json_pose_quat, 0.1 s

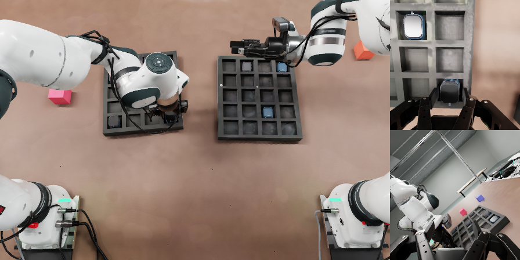R 488 -112 253, 6 100 0, 76 -5 -64, 78. L 327 106 52, 0 0 -100, 9 -100 0, 56. Camera -91 3 1028, 34 1 -94, 0 -100 -1
{"right": {"position": [0.488, -0.112, 0.253], "rotation": [0.631, -0.650, -0.281, -0.316], "gripper": 0.078}, "left": {"position": [0.327, 0.106, 0.052], "rotation": [0.000, 0.999, 0.046, 0.001], "gripper": 0.056}}

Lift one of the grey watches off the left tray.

{"right": {"rotation": [0.631, -0.651, -0.280, -0.315], "gripper": 0.079}, "left": {"position": [0.327, 0.107, 0.053], "rotation": [0.000, 0.999, 0.046, -0.002], "gripper": 0.017}}
